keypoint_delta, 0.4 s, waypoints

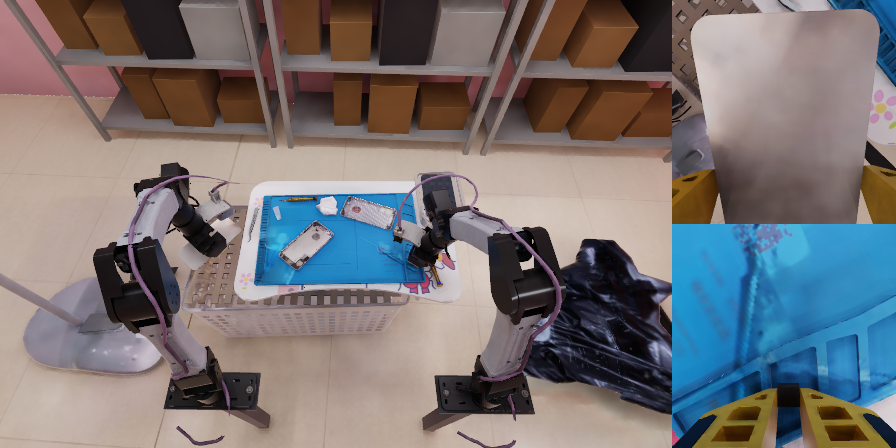R 200 937 496, -30 95 12, 45 2 89, 12. L -344 847 502, 12 99 11, 74 -1 -67, 78. Camera 956, -1 84 54, 100 2 0

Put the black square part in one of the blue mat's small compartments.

R501496501502499508498498500 L500500500497500503503500497
